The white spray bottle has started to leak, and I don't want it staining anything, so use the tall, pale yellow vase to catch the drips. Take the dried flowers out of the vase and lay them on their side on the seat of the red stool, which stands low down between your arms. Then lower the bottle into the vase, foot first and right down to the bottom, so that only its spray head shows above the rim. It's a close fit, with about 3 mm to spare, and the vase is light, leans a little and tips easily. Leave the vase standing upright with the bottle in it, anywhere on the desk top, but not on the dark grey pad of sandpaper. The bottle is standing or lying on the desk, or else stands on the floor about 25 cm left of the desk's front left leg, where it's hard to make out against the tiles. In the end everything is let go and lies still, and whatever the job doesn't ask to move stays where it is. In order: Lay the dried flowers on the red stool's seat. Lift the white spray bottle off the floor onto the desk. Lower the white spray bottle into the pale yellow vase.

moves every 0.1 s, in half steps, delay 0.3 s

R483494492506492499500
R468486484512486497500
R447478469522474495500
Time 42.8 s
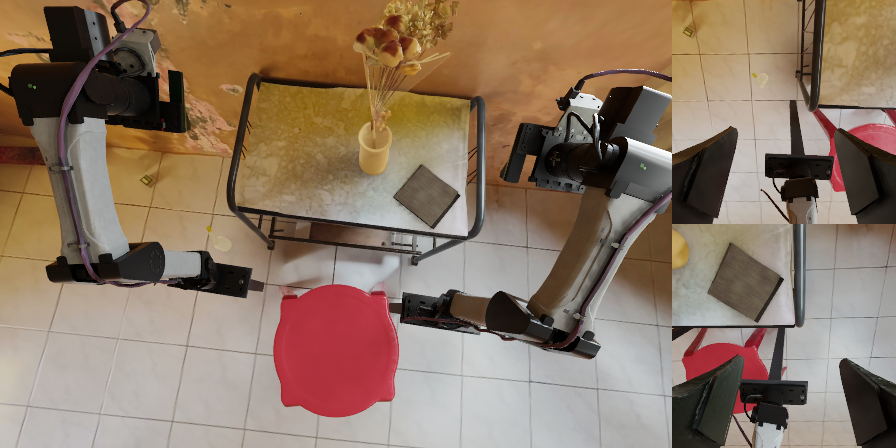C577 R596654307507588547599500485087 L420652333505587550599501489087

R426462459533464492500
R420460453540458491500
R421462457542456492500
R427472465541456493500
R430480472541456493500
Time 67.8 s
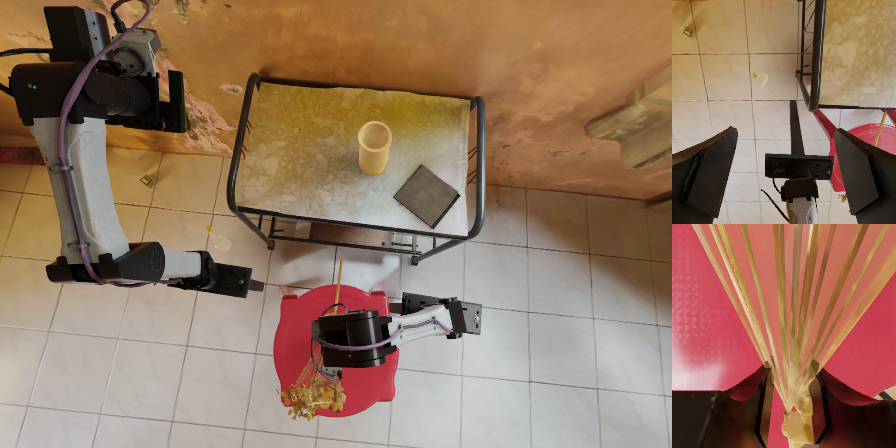C577 R501783219469585458406478525029 L419652333505587550599501489087

R571532507502500475490
R565528508501500478490
R551518506501500482490
R538510502501500487490
R527506501500500489490
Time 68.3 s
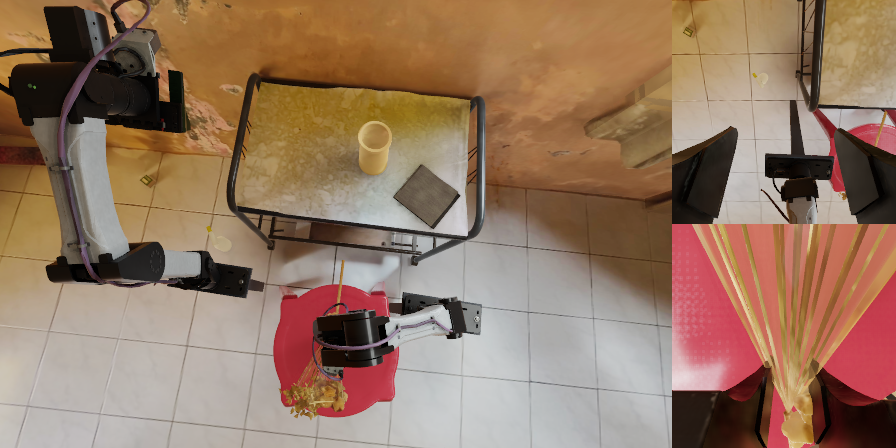C577 R503785220472586458405481524029 L419652333505587550599501489087

R516504502499500494490
R508502499
R504500498
hold
hold
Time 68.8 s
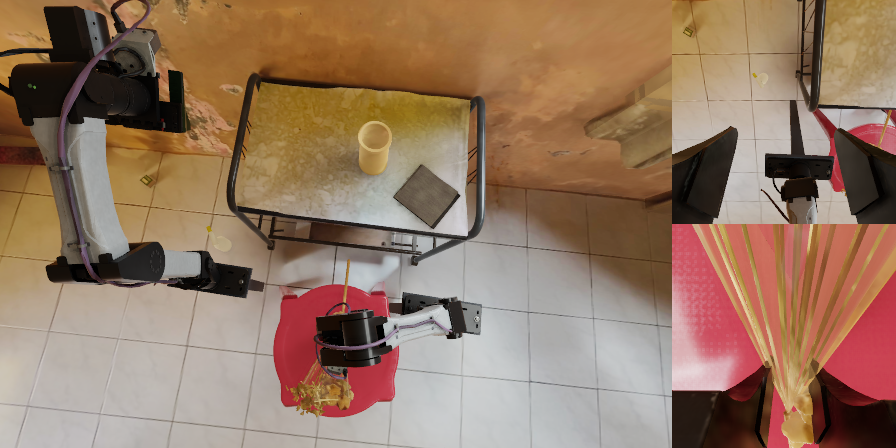C577 R508787220476588459404486524029 L419652333505587550599501489087

hold
R501500497498500501524
R499498498498500501525
R499498498498500501522
hold
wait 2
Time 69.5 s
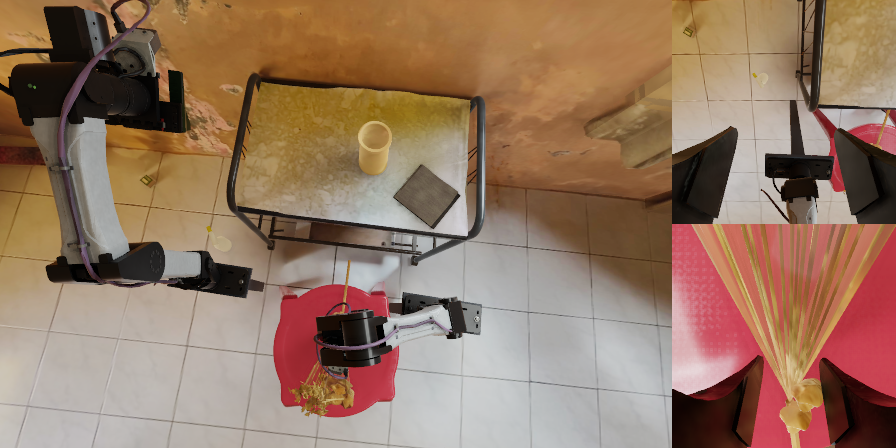C577 R509787220477588459404487524052 L419652333505587550599501489087

hold
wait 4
R505476511500500500508 L494526507493498499468
R511452524500500500508 L490552516487496499468
R503428536500502504505 L486578522479496498481
R482410543499504512500 L480590529479494498500
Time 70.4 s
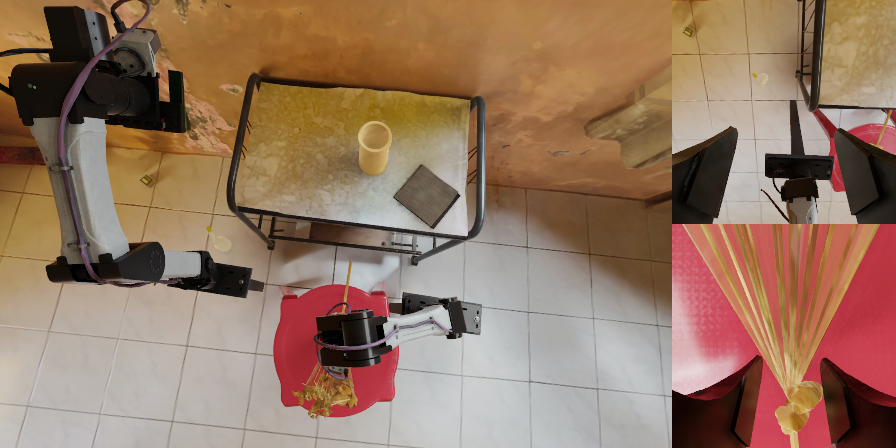C577 R509787220478588458404487524054 L419652333505587549599501489081

R471408544499504513500 L477592532481494497500
R483436530500502509500 L484562527488496499500
R482446532500506509500 L485560524490496498500
R478448538499510512500 L483568521489496496500
R461434550498516516500 L479588516483494497500
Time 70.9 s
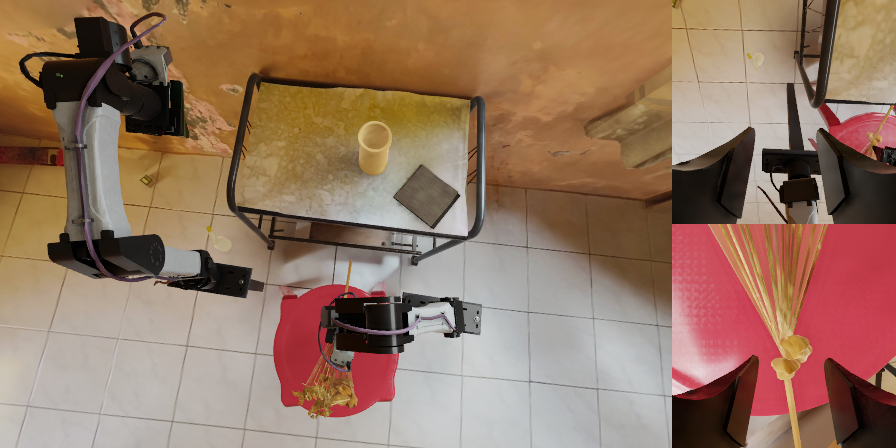C577 R510774227473587459406484529060 L417667335505593536600498492055

R458442539499512518500 L485570516486496498500
R454444538499512518500 L487570515488498497500
R457446541499514518500 L486574513489496496500
R449436552498518521500 L481590506485494496500
R453444541498514521500 L485572507487496495500
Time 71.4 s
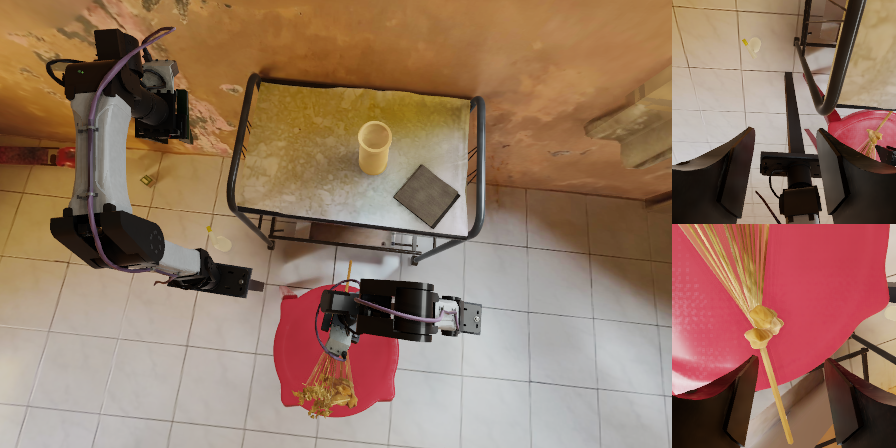C577 R505765235463584461410477537060 L414680337504596527600497496055

R455442542498516521500 L485572507487496495500
R459438549498518521500 L485574505489496494500
R454426563500522524500 L482590499484496494500
R459436549501518522500 L488574497487498495500
R466438551500520520500 L489574496489498494500
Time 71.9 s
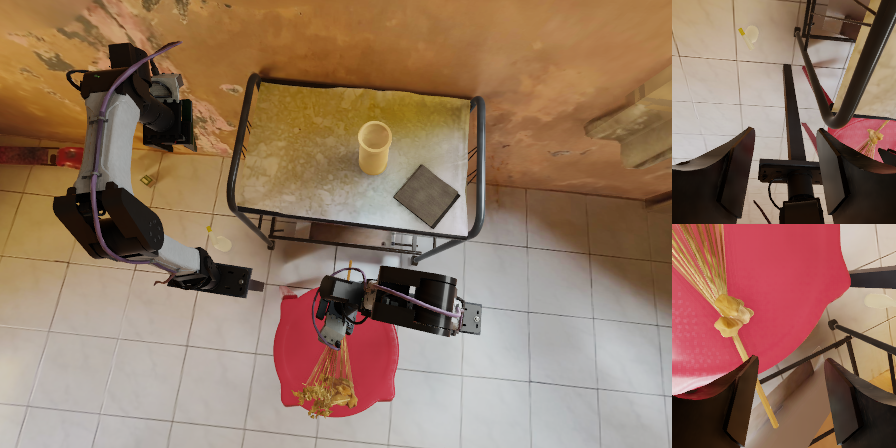C577 R500758243452581465416471546060 L411693338505598520600495500055

R470436555498522521500 L489576494489496494500
R468424569497526523500 L484590490486496493500
R472434554498520521500 L489574490486496493500
R477434552500520520500 L490572487488496492500
R479432556498522521500 L488574488490496493500
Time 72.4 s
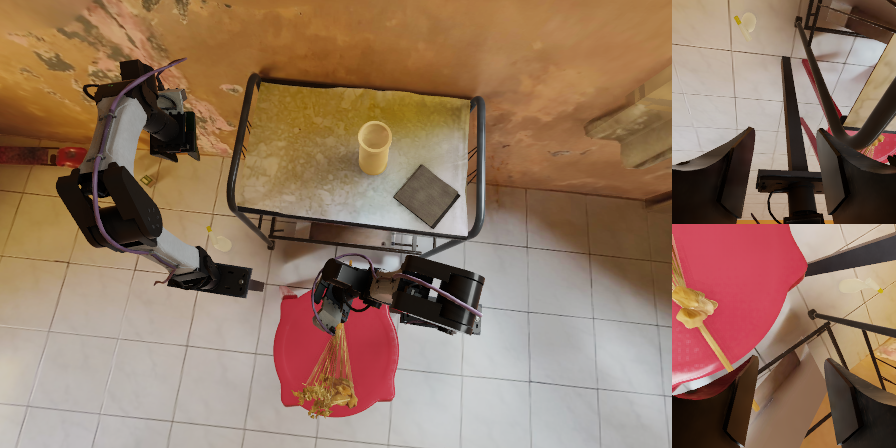C577 R496748253440575472427462557060 L408707337506599512600494505055

R479420571500526524500 L486590480488496492500
R482430557501522522500 L491574480488498492500
R487430554500520520500 L492574482490498492500
R491426559500522520500 L491576484492496493500
R495416572500528524500 L489590476488494492500
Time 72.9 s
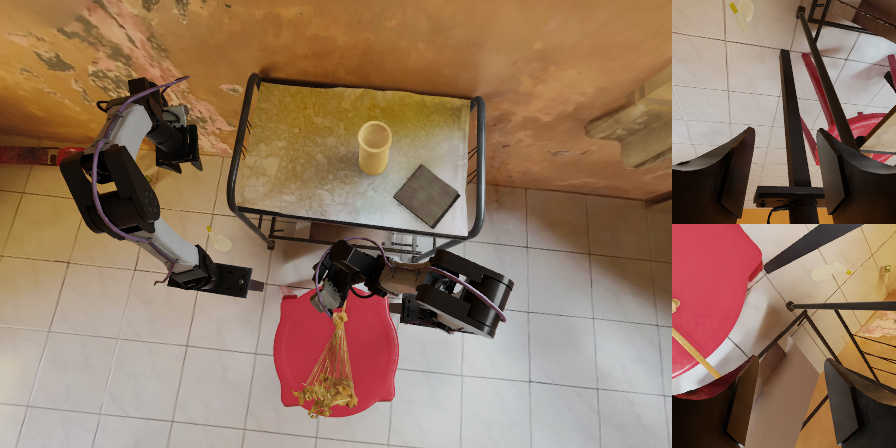C577 R494739264429568482440455566060 L404722335507600505599493510055

R491428559501522522500 L496574476488496492500
R496428554501520522500 L494572476490496492500
R501424556501522522500 L492574477492496493500
R506410572503526525500 L489590470492494493500
R501422556504520523500 L495572469492496493500
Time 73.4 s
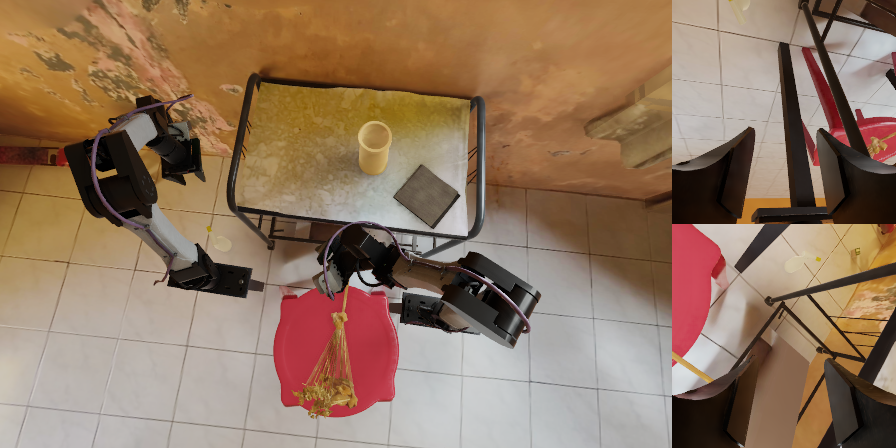C577 R494729275421561492454451574060 L401736333508600500599492514055

R506424552503520521500 L497572473492496493500
R511422554503522521500 L493574479495496494500
R519408566503528525500 L490590472492494493500
R511418554505522522500 L496572467492496493500
R516420550504520523500 L495572469495496494500
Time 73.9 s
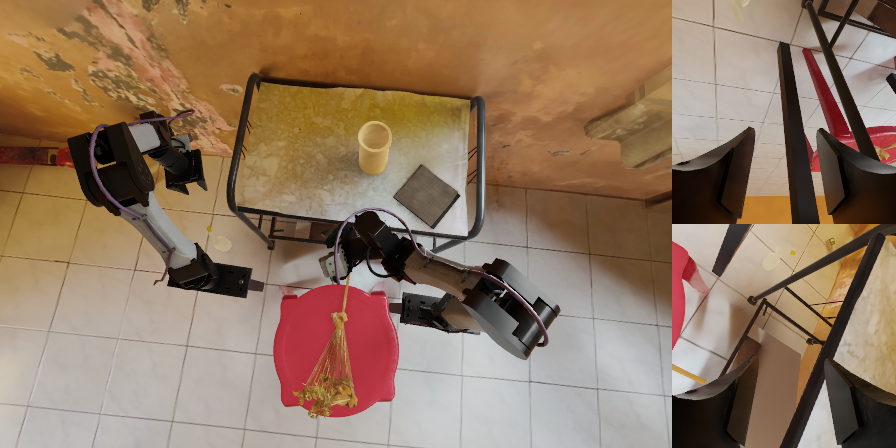C577 R498721284416554502469448580060 L398749330509600498598491519055

R521418552504522523500 L493574475498496495500
R532406562504528524500 L491590471498494495500
R520416548505520522500 L498572466495496494500
R523416542505520522500 L497570469496496495500
R529414546504522523500 L493574475498496496500
